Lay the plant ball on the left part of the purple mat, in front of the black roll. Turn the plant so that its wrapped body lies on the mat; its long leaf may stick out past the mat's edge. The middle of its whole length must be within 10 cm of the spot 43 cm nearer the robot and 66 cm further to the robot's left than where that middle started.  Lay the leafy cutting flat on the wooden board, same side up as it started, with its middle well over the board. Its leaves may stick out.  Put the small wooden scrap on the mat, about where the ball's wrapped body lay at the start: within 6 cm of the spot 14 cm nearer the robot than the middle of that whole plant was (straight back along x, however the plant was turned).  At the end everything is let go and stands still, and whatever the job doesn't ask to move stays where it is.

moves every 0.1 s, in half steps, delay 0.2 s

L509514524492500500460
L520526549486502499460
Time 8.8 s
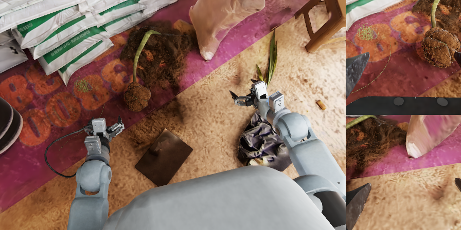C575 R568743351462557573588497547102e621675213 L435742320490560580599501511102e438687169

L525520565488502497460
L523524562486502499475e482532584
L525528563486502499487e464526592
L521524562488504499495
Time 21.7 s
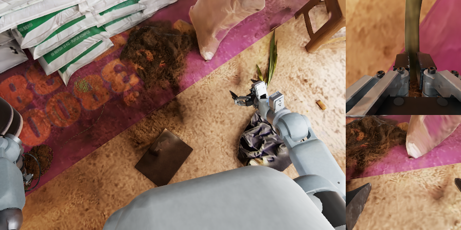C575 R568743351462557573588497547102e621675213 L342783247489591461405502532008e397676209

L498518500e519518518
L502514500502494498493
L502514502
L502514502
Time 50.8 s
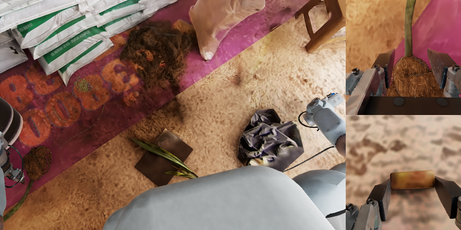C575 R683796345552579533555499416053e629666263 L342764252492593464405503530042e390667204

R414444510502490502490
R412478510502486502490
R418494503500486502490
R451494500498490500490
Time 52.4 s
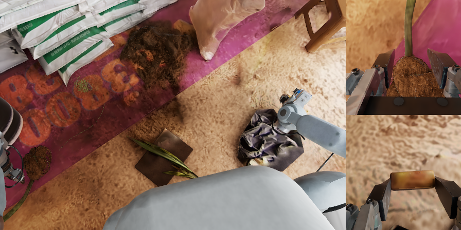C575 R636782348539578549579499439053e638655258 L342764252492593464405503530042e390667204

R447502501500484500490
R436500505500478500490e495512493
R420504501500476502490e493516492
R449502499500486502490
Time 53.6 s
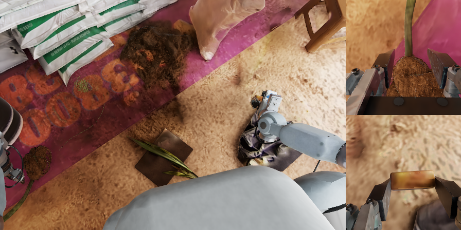C575 R600783349516578561597499476053e635659258 L342764252492593464405503530042e390667204

R423500504500474500490
R428500503500474500490e490516500
R424500502500474502490e488518499
R428500503500476500490
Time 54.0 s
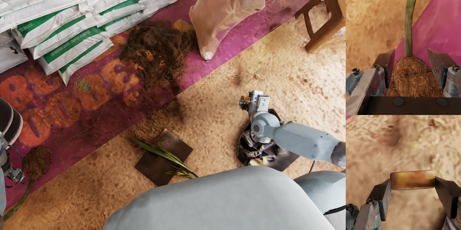C575 R585783349504578562600499496053e633661260 L342764252492593464405503530042e390667204

R429500505500476500490
R425500504500474502490
R428502503500474500490
R428502503500474500490
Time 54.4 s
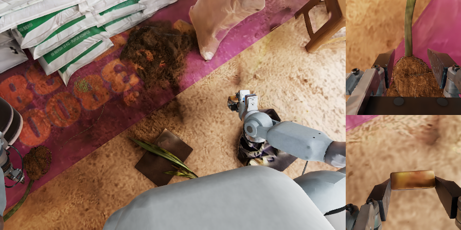C575 R570783350492578562599499514053e631665261 L342764252492593464405503530042e390667204

R426502502500474500490
R429500505500476500490
R427502505500476500490
R454500504500484500490e485514505
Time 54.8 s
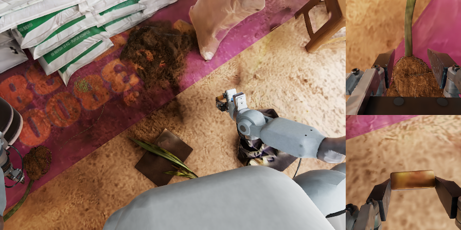C575 R555784350480578559595499532053e628667264 L342764252492593464405503530042e390667204

R454500502500486500490e485516503
R444502504500482500490
R425500504500476500490
R452500504500484500490
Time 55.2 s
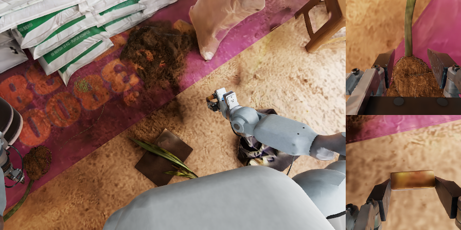C575 R543784350473579555589499545053e624670267 L342764252492593464405503530042e390667204

R452500504500486500490
R442504504500482498490
R423500504502478500490
R452500504500486500490
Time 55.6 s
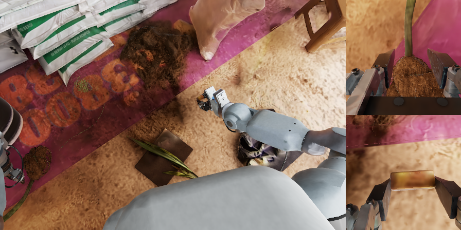C575 R532784351466579551583499556053e620673270 L342764252492593464405503530042e390667204

R456502503500488500490
R442504504500484500490
R424502502500482500490e459522518
R452500506500488500490e471516510
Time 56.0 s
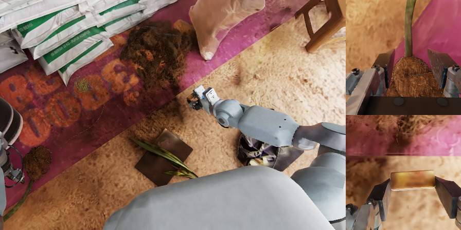C575 R519785351460578547575499566053e614675275 L342764252492593464405503530042e390667204

R454500506500490500490
R447502509500488498490
R423498504500484500490
R452500504500490500490
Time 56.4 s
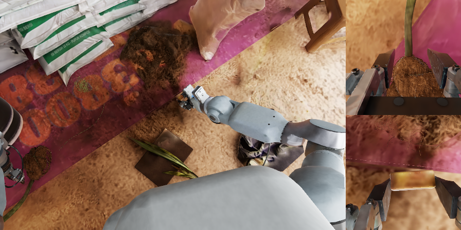C575 R508785351455579543569499573053e608679278 L342764252492593464405503530042e390667204

R456502507502494500490
R444506504500494498490
R424502500500492500490
R450498504
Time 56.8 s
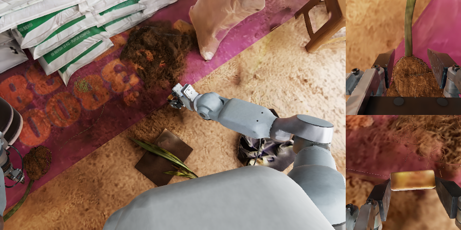C575 R496785352452579540563499577053e600681282 L342764252492593464405503530042e390667204

R458512505
R450522506
R438522503
R458518505
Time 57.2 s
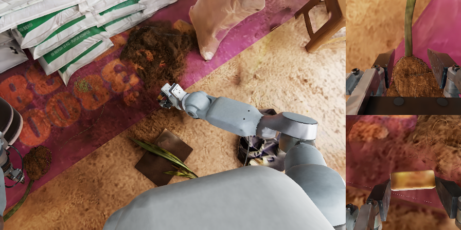C575 R484787352451578538561500579053e591684285 L342764252492593464405503530042e390667204

R476522507
R485526505
R485526503
R489522502
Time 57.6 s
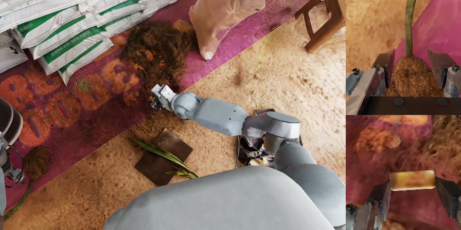C575 R475790352451578538561500579053e581687286 L342764252492593464405503530042e390667204

R491516504
R495510503
R497510503
R498512502
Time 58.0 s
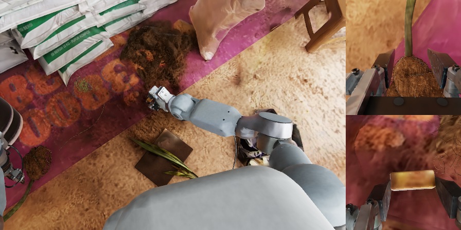C575 R472794352451578538561500579053e576688286 L342764252492593464405503530042e390667204

R498514502
R498514502
R500510500
R502504500
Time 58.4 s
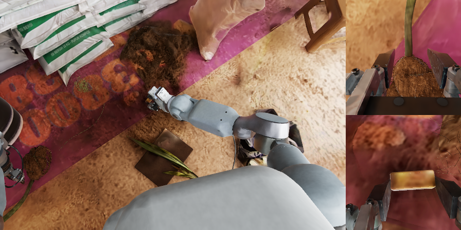C575 R471797352451578538561500579053e574688286 L342764252492593464405503530042e390667204

Re500494508
Re500494510
R503500505
R505500505
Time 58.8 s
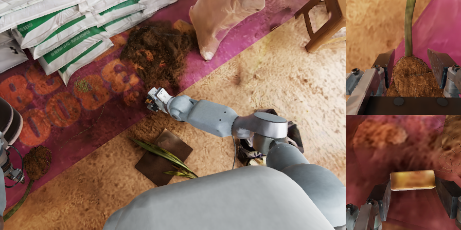C575 R471798352451578538561500579053e573688286 L342764252492593464405503530042e390667204

R503500503
hold
hold
hold
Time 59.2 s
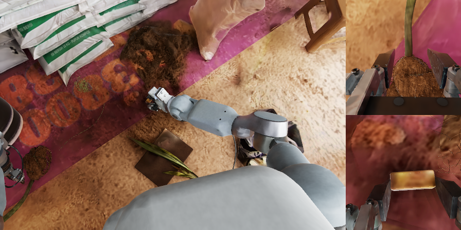C575 R471798353451578538561499579053e574688286 L342764252492593464405503530042e390667204

R500500500500500500524
R500500500500500500524
R500496500500500500520
R500492500500500500507
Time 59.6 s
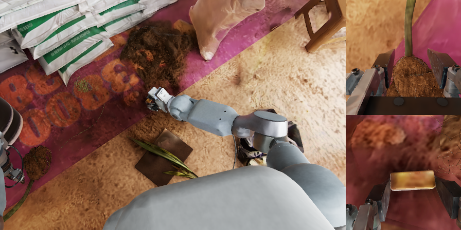C575 R471798353451578538561499579062e574687287 L342764252492593464405503530042e390667204

R505476495
R510460492
R513434486
R515416479
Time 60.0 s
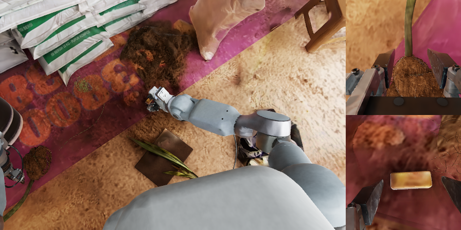C575 R473795352452579539561499579075e577687287 L342764252492593464405503530042e390667204

R513406476
R513404476
R503440484
R493478492e511492506
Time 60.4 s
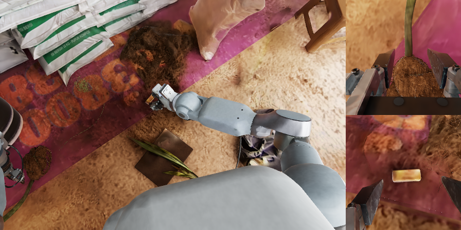C575 R478779349452579539562499579075e589683287 L342764252492593464405503530042e390667204

R495500493e501496506
hold
hold
hold
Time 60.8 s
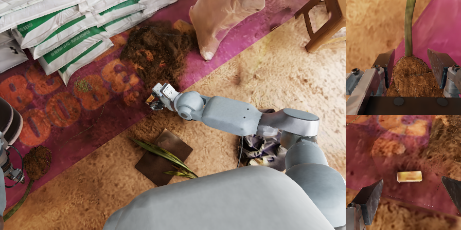C575 R478774348451578538561499579075e593682287 L342764252492593464405503530042e390667204

hold
hold
hold
hold
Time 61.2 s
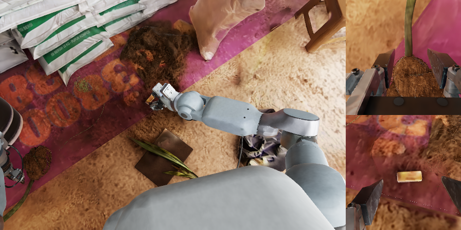C575 R478774348451578538561499579075e593681287 L342764252492593464405503530042e390667204

hold
hold
hold
hold
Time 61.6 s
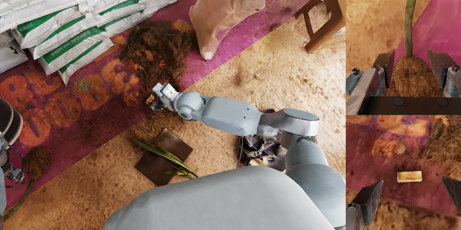C575 R478774348451578538561499579075e593681287 L342764252492593464405503530042e390667204

hold
hold
hold
hold
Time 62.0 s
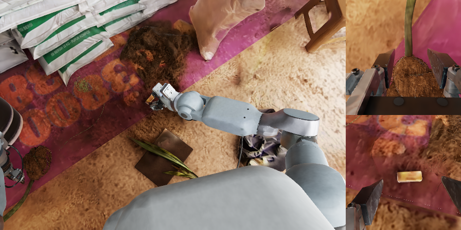C575 R478774348451578538561499579075e593681287 L342764252492593464405503530042e390667204

done
